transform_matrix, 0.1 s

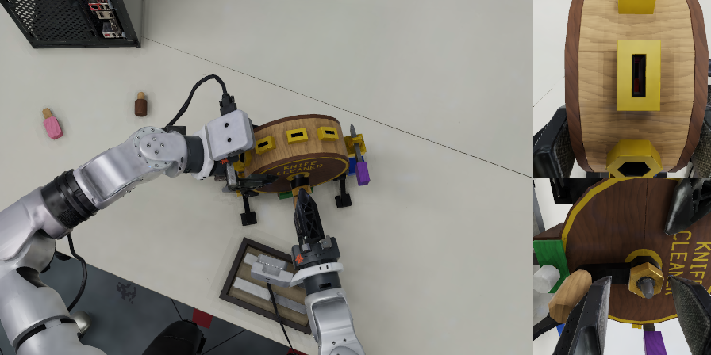R 333 -1 127, 83 56 -1, 2 -1 100, 39. L 368 68 155, 47 -72 -51, -84 -54 -1, 62. Camera 105 -38 942, 28 11 -95, 37 -93 0
right matrix: -0.559 0.019 0.829 0.333 0.829 -0.010 0.559 -0.001 0.019 1.000 -0.010 0.127; gripper: 0.039
left matrix: 0.270 -0.841 0.468 0.368 -0.431 -0.540 -0.723 0.068 0.861 -0.007 -0.509 0.155; gripper: 0.062

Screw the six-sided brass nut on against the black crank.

right matrix: -0.555 0.004 0.832 0.336 0.832 -0.012 0.555 -0.003 0.012 1.000 0.003 0.131; gripper: 0.040
left matrix: 0.274 -0.837 0.474 0.369 -0.432 -0.548 -0.717 0.070 0.859 -0.008 -0.511 0.154; gripper: 0.022
